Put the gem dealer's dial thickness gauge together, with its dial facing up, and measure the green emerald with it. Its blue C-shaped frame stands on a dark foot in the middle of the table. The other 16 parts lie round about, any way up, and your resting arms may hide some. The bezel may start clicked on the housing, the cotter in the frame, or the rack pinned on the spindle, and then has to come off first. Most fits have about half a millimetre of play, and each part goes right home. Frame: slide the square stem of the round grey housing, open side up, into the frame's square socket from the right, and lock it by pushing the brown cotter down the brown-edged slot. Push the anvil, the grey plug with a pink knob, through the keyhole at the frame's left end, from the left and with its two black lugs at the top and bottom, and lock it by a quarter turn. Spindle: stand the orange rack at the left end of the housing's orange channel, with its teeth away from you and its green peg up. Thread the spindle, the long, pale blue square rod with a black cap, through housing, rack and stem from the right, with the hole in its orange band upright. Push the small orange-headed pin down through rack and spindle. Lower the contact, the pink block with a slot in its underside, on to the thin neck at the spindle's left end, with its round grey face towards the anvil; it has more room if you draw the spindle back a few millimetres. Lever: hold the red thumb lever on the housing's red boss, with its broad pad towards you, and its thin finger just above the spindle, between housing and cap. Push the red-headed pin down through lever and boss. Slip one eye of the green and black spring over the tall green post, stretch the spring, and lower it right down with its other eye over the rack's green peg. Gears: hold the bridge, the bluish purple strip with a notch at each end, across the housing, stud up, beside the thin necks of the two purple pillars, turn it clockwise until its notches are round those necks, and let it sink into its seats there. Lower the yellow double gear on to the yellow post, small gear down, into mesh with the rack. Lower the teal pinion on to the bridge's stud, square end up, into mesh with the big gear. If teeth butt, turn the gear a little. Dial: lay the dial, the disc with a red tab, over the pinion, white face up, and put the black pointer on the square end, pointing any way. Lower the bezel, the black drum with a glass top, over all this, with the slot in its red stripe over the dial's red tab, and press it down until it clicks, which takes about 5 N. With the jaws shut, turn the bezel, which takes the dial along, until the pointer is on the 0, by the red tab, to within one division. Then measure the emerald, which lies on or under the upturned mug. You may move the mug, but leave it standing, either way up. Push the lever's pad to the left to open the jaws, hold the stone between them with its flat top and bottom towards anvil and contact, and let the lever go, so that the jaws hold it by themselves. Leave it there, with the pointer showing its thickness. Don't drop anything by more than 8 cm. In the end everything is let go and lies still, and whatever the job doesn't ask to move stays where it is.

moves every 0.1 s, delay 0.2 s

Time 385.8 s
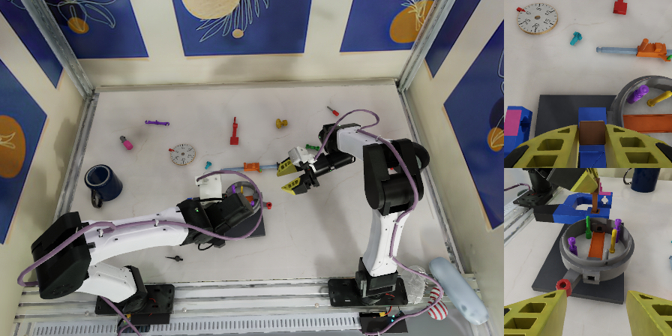C559 R513714361409532473472501596039 L470713352495567574599495511015

L503494502
L503494502
L503495502
L503495502
L503496502
L503496502
L503496502
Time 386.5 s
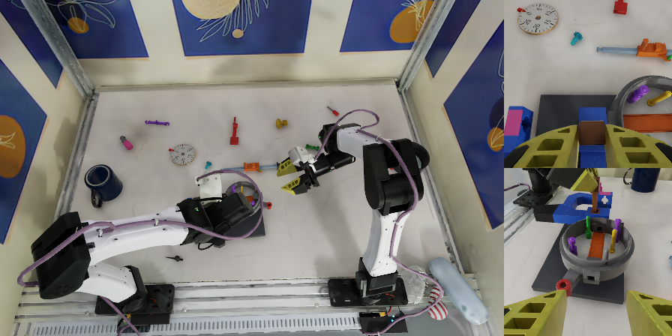C559 R513714361409532473472501596039 L469713351495567574599495511015

L503498502
L503499502
L503500502
L503501502
L502502502
L502504501
L502505501501500499490
L501506501
L500507500
L499509500500500500490
L499509500
L499509500
L500509500
L500508500
L500508500
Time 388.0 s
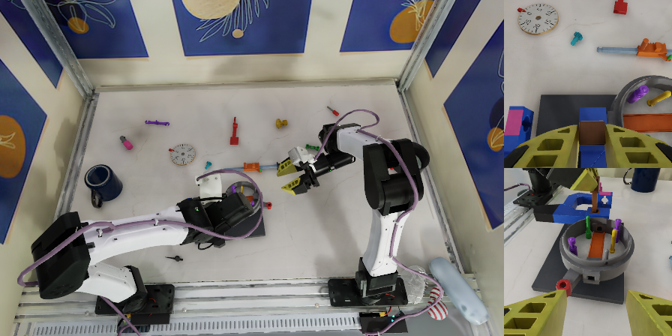C559 R513714361409532473472501596039 L469712351495567574599495511015

L499506499
L499505499
L499504499
L499503499
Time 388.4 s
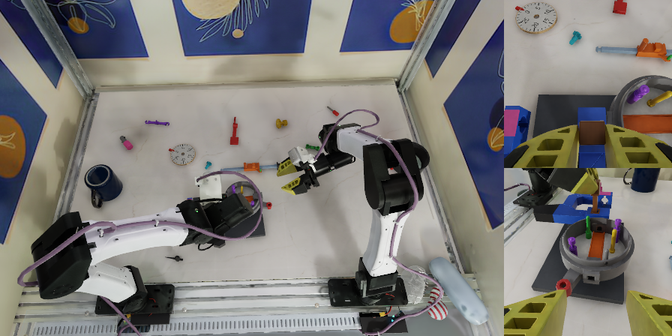C559 R513714361409532473472501596039 L470713352496567574599494511015

L498503499
L499502499
hold
hold
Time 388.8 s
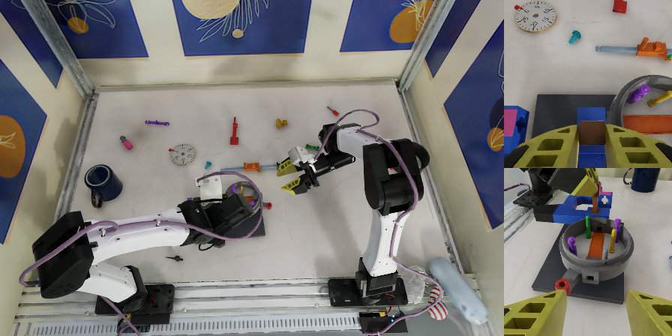C559 R513714361409532473472501596039 L470714352496567574599494511015

L500503500
L501505501
L502508501
L502509501
L502508501499501500490
L502507501
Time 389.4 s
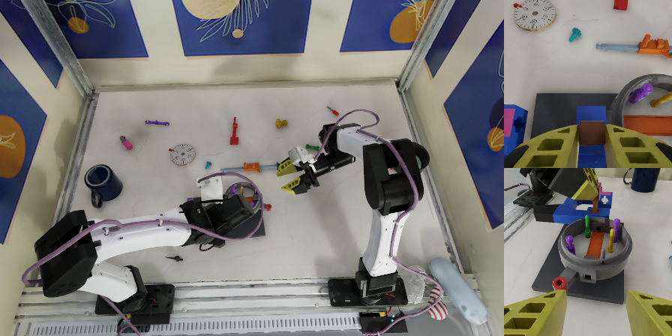C559 R513714361409532473472501596039 L470716352495567574599495511015

L502507501
L503508501
L502510501499501500490
L501512500
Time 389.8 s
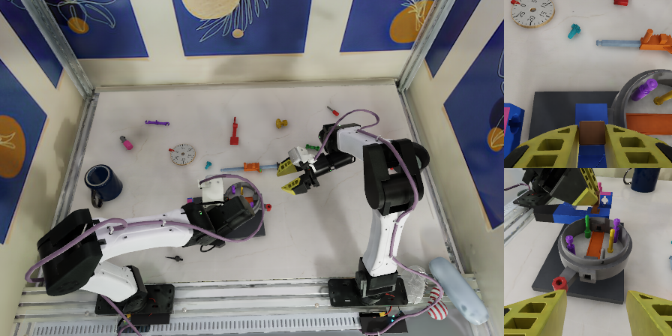C559 R513714361409532473472501596039 L470718352495567574599496510015

L501511499
L501508499
L501506499
L500506499
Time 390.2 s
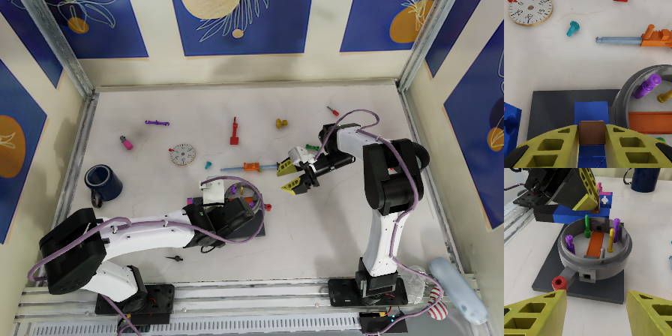C559 R513714361409532473472501596039 L470720352495567574600497509015

L500505499
L500505499
L501505499
L501505499
L501505499
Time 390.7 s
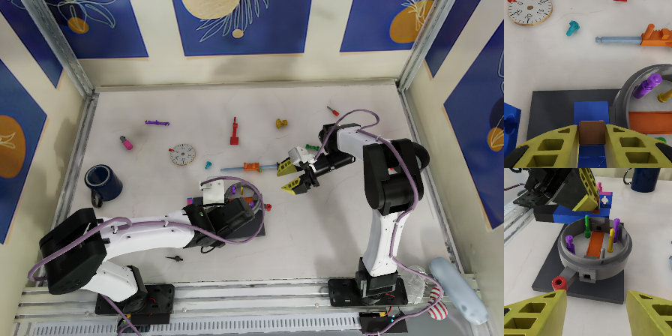C559 R513714361409532473472501596039 L470720352495567574600497509015

L501504499
L501504499
L501503499
L501502499
L500502499
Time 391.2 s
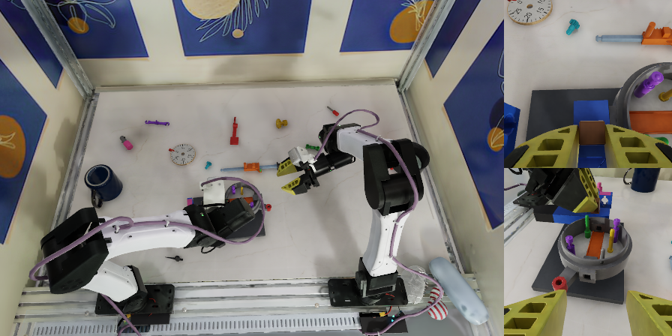C559 R513714361409532473472501596039 L470721352495567574600498508015

hold
L500501500
L500500500500500500490
L500500500500500500505
hold
L500500500500500500508
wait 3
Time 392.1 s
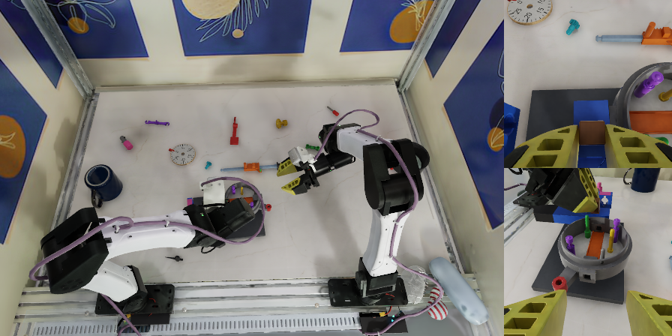C559 R513714361409532473472501596039 L470721352495567574600498508015

hold
L500501500500500500514
hold
L499499500500500500496
L497499500500500501488
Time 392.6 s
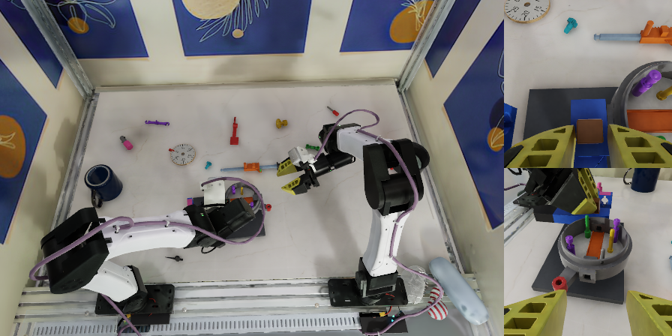C559 R513714361409532473472501596039 L471721352497567574600496508024

L499499500500500501492
hold
hold
L502499500
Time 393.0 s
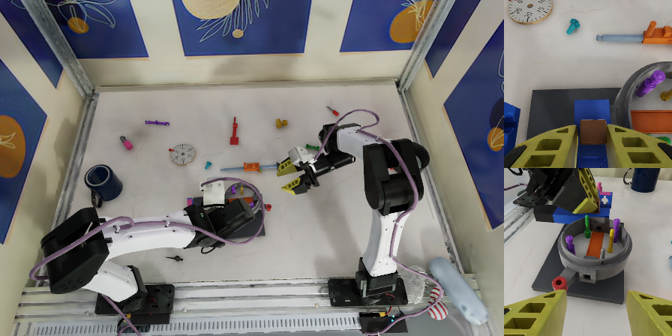C559 R513714361409532473472501596039 L470721352495567574600498508017

L502499500
L502499500
L502499500
L502499501
L501498501
L501499500
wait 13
L500500500500500500509
L500500500500500500509
L500500500500500500506
L497501500
L497500500
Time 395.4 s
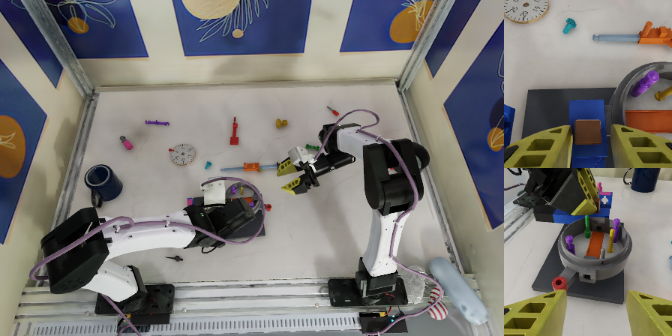C559 R513714361409532473472501596039 L471721352497567574600496508025

L498500499
L498493499
L498486499
L498474500
L498461501
L500461504504499499500
L502466506506498497500
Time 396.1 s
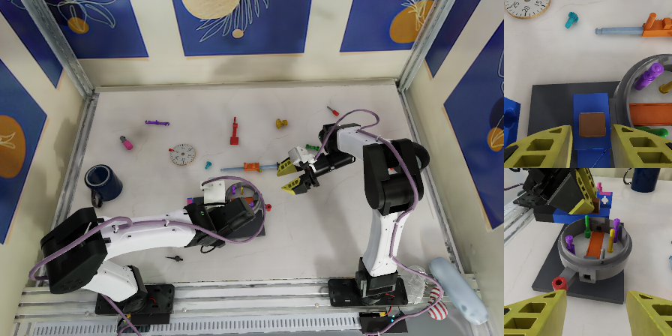C559 R513714361409532473472501596039 L470720350495571570600500507025

L500477507506498498500
L500482507506498498500
L502481508507498497500
L504480509508498496500
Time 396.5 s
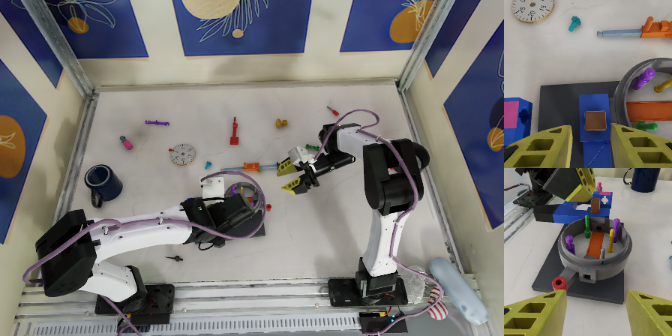C559 R513714361409532473472501596039 L469716350494572569600501507025

L504480509508498496500
L502483508507498497500
L501489506505498498500
L500495504503499499500
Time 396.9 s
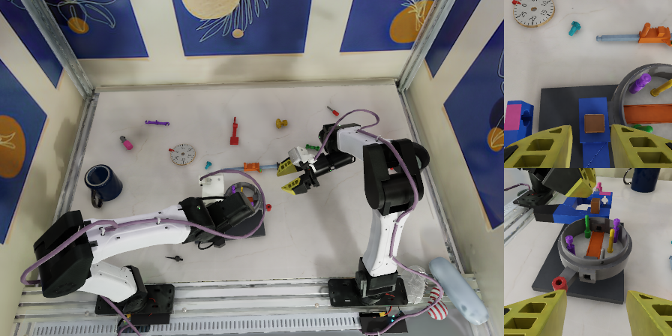C559 R513714361409532473472501596039 L470714350495571570600500507025

L501498502
L502499502
L502500501
L502500501
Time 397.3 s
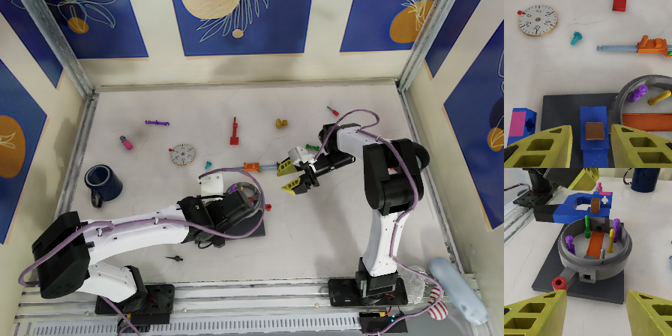C559 R513714361409532473472501596039 L470712351495568573600499508025

hold
hold
hold
hold
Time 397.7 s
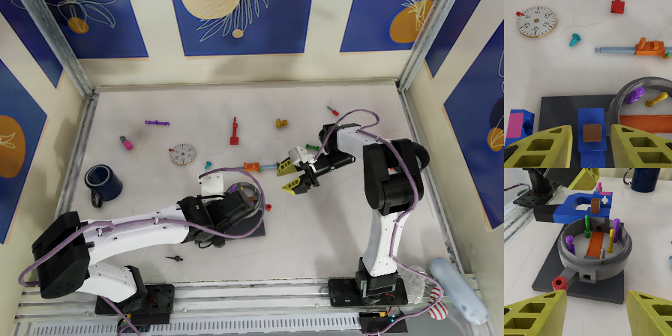C559 R513714361409532473472501596039 L470711352495568573600498508025

hold
R505506514500503496500 L505498507495500500500
R510512527501506492500 L509495514491501500500
R515517540502509488500 L514493520486502500500
R513517536502508490500 L510502512486503502500
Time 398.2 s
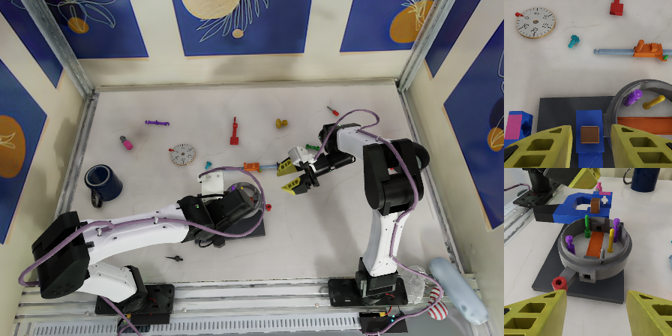C559 R513714361409532473472502596039 L470711352496568573600497508025

R513525536501508488500 L509514507482505504500
R513530537500508487500 L508521506480506505500
R516533544501509486500 L511521511478506505500
R514527536501507488500 L509518506482505504500
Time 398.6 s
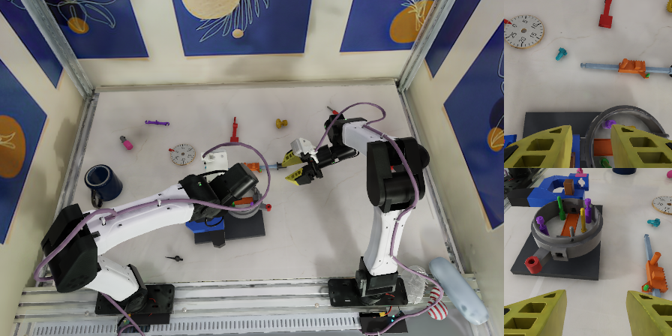C559 R517716370410540481480501598039 L475705360498572569599492511025

R514529536502508488500 L510520504481506503500
R514532536502508488500 L510523505480506503500
R515536542502509487500 L513526511478506503500
R514531536502508489500 L509524505482505503500
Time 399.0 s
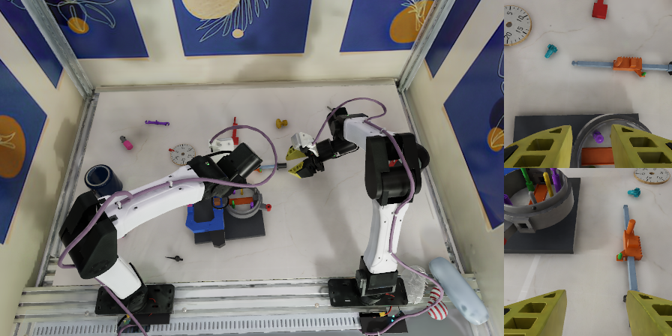C559 R521723380414550488487502599039 L479706366500581559599494510025

R510522525502506492500 L511529506479506502500
R506513516502503495500 L512532506477506501500
R503509512502502497500 L513532510478505501500
R503509512501502497500 L510534505479505501500
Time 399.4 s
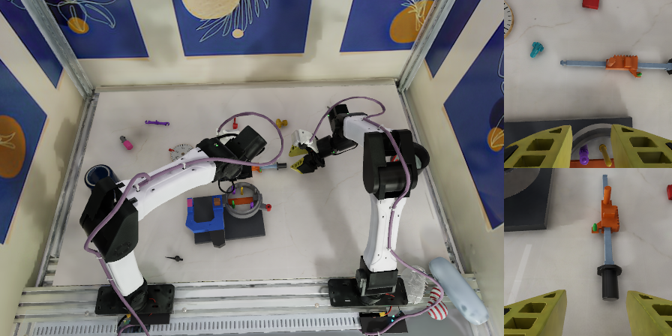C559 R524729387418557493493503600039 L483710373501588548599494509025

R503509510501502497500 L508533497481505502500
R503509510501502498500 L507530495483505501500
R502508508 L505529495484504502500
R502506506 L503526494486503502500
